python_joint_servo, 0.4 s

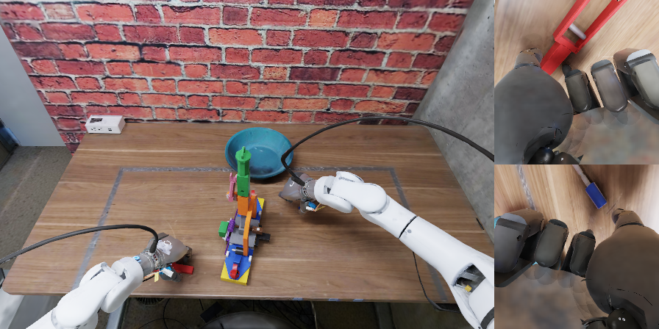R joints -11 -50 -60 -95 -57 16 29, 602 -144 49, 16 -21 -96, -81 -59 0, 36, tips -22 -133 248, -19 -179 249, -3 -137 150, 18 -140 143, 34 -151 127. L joints 78 67 15 -130 48 15 -13, 396 208 17, 0 0 -100, 99 -14 0, 37, tips -47 143 238, -46 187 238, -19 146 142, 0 150 131, 19 159 122. Camera 41 8 890, 66 1 -75, 2 -100 0
right.servo_j([-0.200, -0.870, -1.052, -1.654, -0.996, 0.280, 0.501])
right.gripper.move(0.036)
right.move_thumb(-0.022, -0.133, 0.248)
right.move_index(-0.019, -0.179, 0.249)
right.move_middle(-0.003, -0.137, 0.150)
right.move_ring(0.018, -0.140, 0.143)
right.move_little(0.034, -0.151, 0.127)
left.servo_j([1.369, 1.178, 0.259, -2.272, 0.832, 0.267, -0.229])
left.gripper.move(0.037)
left.move_thumb(-0.047, 0.143, 0.238)
left.move_index(-0.046, 0.187, 0.238)
left.move_middle(-0.019, 0.146, 0.142)
left.move_ring(0.000, 0.150, 0.131)
left.move_little(0.019, 0.159, 0.122)

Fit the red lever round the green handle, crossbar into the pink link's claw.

right.gripper.move(0.035)
left.servo_j([1.352, 1.159, 0.283, -2.247, 0.849, 0.256, -0.217])
left.gripper.move(0.040)
